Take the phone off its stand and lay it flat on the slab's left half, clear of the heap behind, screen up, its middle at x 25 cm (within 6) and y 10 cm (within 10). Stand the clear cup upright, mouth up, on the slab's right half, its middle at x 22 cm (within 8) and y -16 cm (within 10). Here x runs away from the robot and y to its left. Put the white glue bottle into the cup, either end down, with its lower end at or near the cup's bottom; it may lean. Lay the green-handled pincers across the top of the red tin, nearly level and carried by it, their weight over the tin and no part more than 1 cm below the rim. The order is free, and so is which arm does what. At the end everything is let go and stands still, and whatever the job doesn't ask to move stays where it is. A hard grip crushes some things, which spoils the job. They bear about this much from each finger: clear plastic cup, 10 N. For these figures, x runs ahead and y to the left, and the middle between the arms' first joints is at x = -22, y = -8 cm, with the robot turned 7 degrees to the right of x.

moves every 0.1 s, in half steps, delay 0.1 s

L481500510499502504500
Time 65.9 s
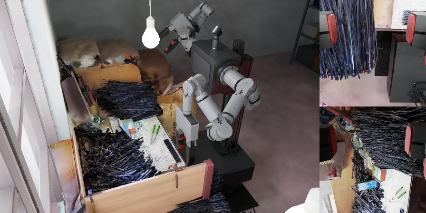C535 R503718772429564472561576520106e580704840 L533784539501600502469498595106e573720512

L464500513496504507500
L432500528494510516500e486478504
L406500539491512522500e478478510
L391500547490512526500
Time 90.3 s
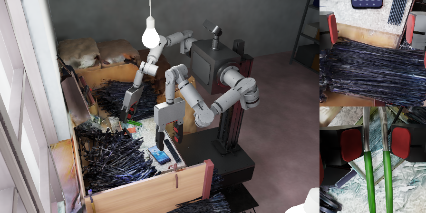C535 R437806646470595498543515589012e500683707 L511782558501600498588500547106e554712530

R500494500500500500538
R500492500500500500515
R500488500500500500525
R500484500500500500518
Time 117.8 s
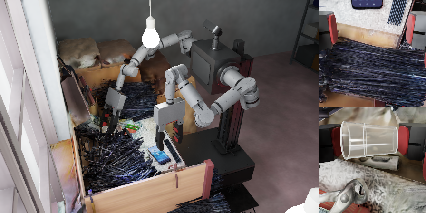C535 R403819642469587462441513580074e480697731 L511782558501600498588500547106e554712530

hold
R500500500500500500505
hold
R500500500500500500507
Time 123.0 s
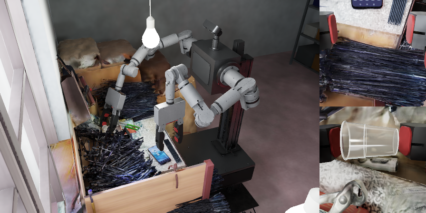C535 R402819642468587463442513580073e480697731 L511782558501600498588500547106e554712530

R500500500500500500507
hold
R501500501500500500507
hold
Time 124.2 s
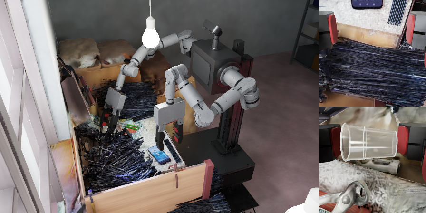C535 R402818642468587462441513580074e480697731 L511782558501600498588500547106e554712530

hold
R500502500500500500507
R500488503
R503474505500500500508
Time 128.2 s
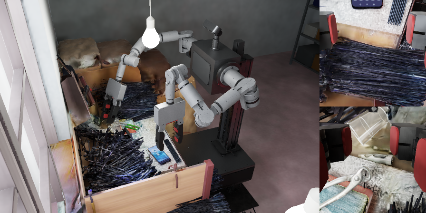C535 R405802646469588463442514580071e480683737 L511782558501600498588500547106e554712530

hold
hold
R500500500500500500505
hold
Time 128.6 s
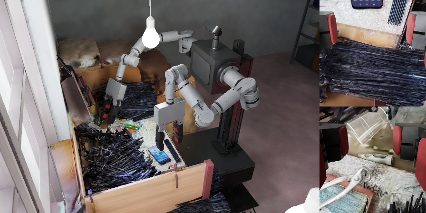C535 R405802646469588463442514580076e480683737 L511782558501600498588500547106e554712530

hold
hold
R500500500500500500505
hold
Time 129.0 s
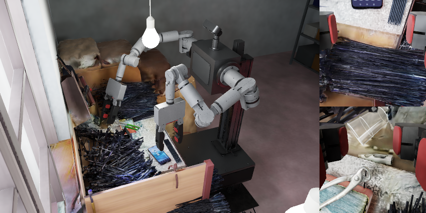C535 R405802646469588463442514580073e480683737 L511782558501600498588500547106e554712530

hold
R500500500500500500505
hold
hold
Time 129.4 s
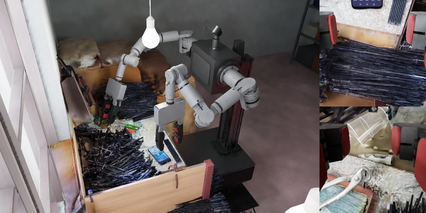C535 R405802646469588463442514580069e480683737 L511782558501600498588500547106e554712530

R500500500500500500507
hold
hold
R501500501500500500508
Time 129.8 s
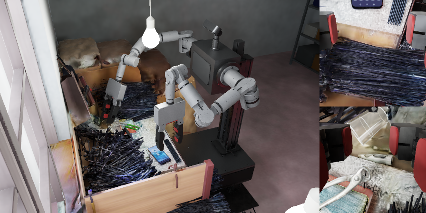C535 R405802646469588463442514580070e480683737 L511782558501600498588500547106e554712530

hold
hold
R500500500500500500505
hold
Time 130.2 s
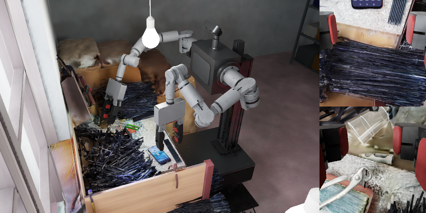C535 R405802645469588463442514580076e480683737 L511782558501600498588500547106e554712530

hold
hold
hold
hold
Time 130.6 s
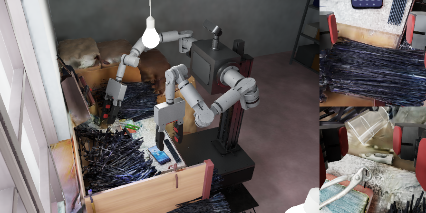C535 R405802645469588463442514580073e480683737 L511782558501600498588500547106e554712530

hold
R500500500500500500505
hold
hold
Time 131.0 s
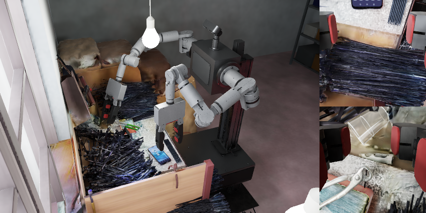C535 R405802645469588463442514580069e480683737 L511782558501600498588500547106e554712530

R500500500500500500506
hold
hold
R500500500500500500506
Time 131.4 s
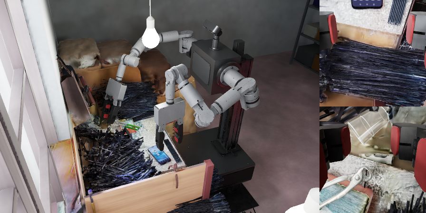C535 R405802645469588463442514580073e480683737 L511782558501600498588500547106e554712530

hold
hold
R500500500500500500505
hold
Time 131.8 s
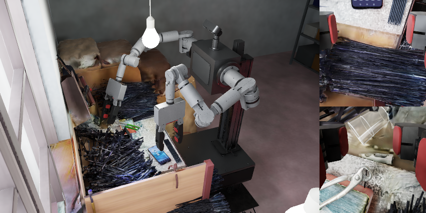C535 R405802645469588463442514580073e480683737 L511782558501600498588500547106e554712530

hold
R500500500500500500507
hold
hold
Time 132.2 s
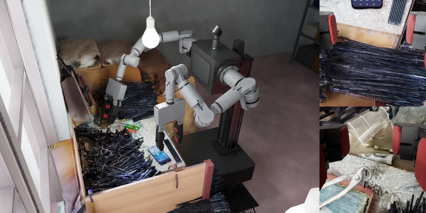C535 R405802645469588463442514580069e480683737 L511782558501600498588500547106e554712530

R500500500500500500507
hold
hold
R500500497500500500507
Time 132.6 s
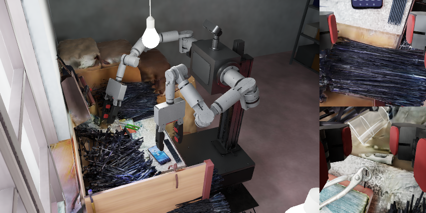C535 R405802645469588463442514580071e480683737 L511782558501600498588500547106e554712530

hold
hold
R500500500500500500506
hold
